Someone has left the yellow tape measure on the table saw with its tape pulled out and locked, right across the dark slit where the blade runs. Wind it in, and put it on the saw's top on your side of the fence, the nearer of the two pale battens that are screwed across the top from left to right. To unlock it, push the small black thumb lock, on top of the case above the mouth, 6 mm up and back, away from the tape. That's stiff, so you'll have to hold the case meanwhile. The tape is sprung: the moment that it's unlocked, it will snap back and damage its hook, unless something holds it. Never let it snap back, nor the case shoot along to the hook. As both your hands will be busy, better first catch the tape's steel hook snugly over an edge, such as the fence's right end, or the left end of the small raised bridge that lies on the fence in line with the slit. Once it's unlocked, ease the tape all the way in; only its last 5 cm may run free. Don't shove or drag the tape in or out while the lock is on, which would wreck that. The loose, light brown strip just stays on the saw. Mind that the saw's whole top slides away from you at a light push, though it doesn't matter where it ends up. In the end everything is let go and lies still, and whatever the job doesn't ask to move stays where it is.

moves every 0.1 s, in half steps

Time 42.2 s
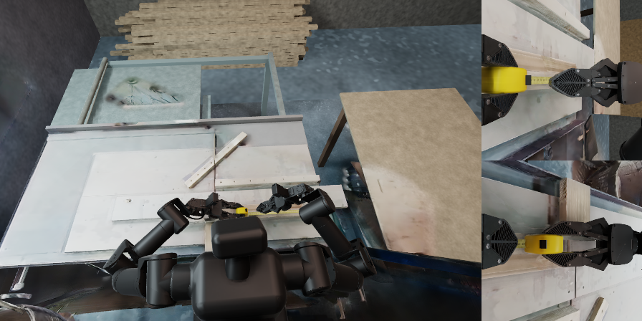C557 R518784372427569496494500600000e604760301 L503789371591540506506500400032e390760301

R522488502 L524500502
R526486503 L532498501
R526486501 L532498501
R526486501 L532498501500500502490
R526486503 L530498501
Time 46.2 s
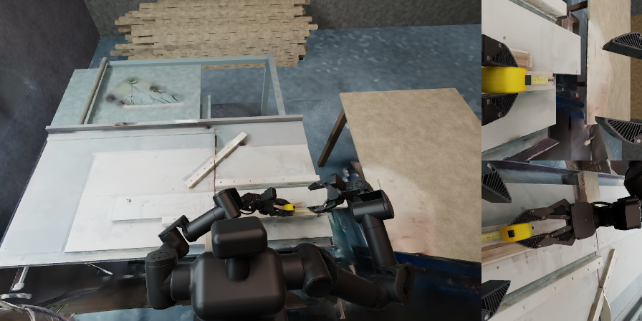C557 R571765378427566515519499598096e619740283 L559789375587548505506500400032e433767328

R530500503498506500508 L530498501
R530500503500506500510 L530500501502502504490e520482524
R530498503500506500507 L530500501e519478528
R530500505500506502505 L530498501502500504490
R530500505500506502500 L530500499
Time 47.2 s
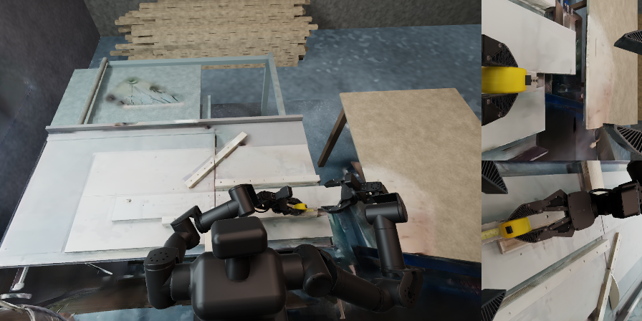C557 R585765381428566522529500596108e621736280 L573789375585553505506500400032e444759337

R530498505500506500500 L530500499
R530500503500506502500 L530502503e500422564
R530500503500506502500e505484492 L528500505e498388580
R528498505500506500500e507480493 L515506510504502502490
R528500503500506500500 L507510513506500499490
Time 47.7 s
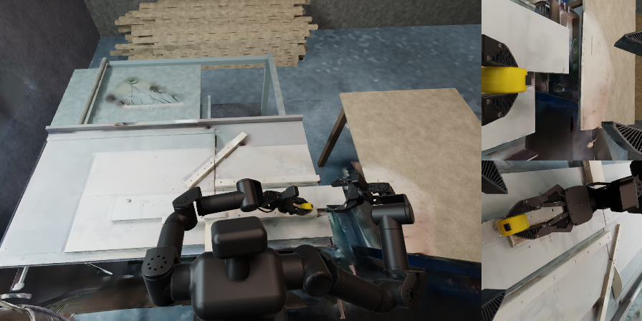C557 R592765382428565525533500594108e622735280 L579789376585552505506499400032e445743349

R524500502 L512506501503500494490
R520500502500504500500 L515502495501502492490
R518498504500504500500 L512500497501502492490
R518498504 L508500497501500492490
R516498504500504500500e506484497 L507500495501500494490
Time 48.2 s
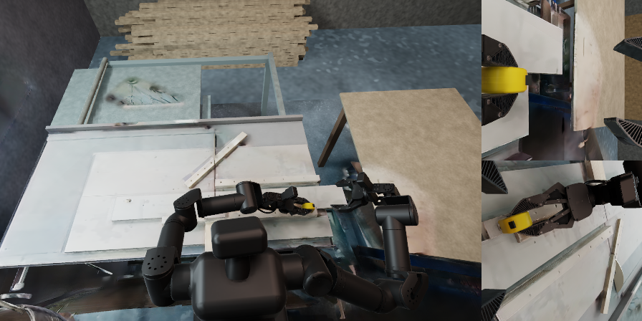C557 R597764382429565528537500593108e622734280 L582789376589546506506500400032e445745348

R514498503e507482495 L504502496501500494490
R514500499 L506500497501500494490
R512502501500502500500 L504502496501500494490
R508500501 L504500496
R508498501500502500500 L502498498500502496490
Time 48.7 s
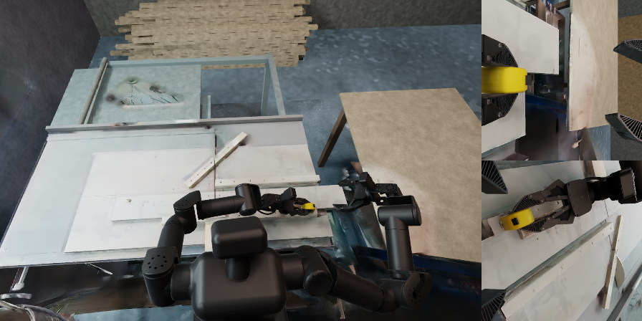C557 R599764383430565529538500592108e623732279 L582789376591542506506500400032e444747347

R510498501 L502494498
R510500501500502502500 L500496498
R508500501 L502496496
R506500501500502500500e505486494 L502492496500500498490
R506500501e505484494 L502490498
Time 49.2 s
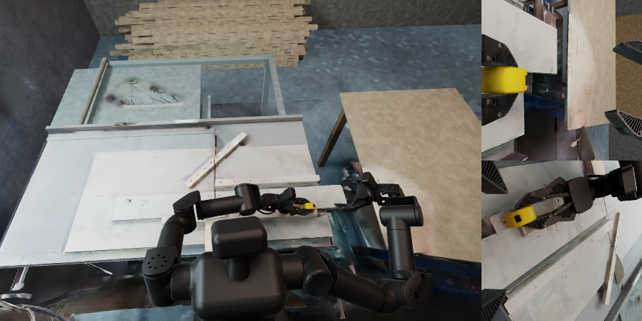C557 R601764383430564530540500592108e623731279 L582788376591541506506500400032e444747347

R508500499 L502490498500500496490
R508500501500502500500 L502492498
R508498501 L502492498
R508498501 L504490496
R508500501500502502500 L504490496500500496490
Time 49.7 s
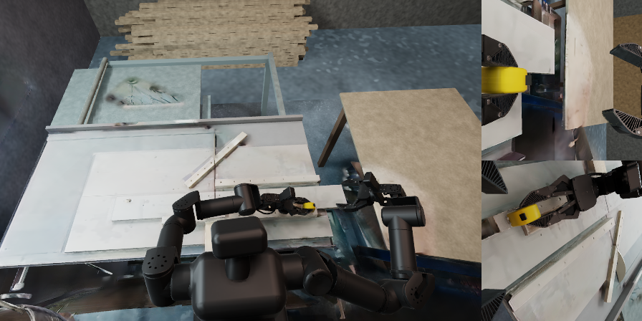C557 R603764383430565531541500591108e623730279 L582787376592539506506500400032e443747347

R506498503 L502492498
L502496498
L502496498
L504494496
L504494496
L502496498
